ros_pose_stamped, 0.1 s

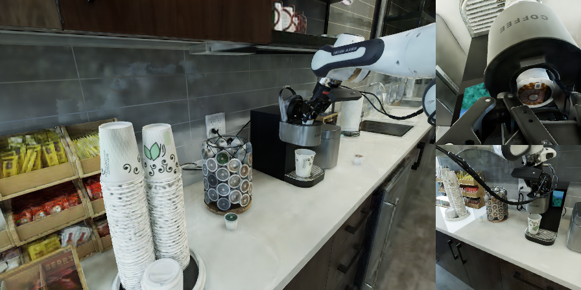R 733 -327 308, 42 -4 -91, 15 99 3, 44. Camera 160 516 524, 80 -51 -32, -55 -84 -4
pose: {position: {x: 0.7331, y: -0.3268, z: 0.3083}, orientation: {x: 0.077, y: 0.974, z: -0.003, w: 0.214}}
gripper: {position: 0.0443}

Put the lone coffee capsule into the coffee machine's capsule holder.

pose: {position: {x: 0.7310, y: -0.3251, z: 0.3077}, orientation: {x: 0.068, y: 0.974, z: -0.007, w: 0.215}}
gripper: {position: 0.0043}
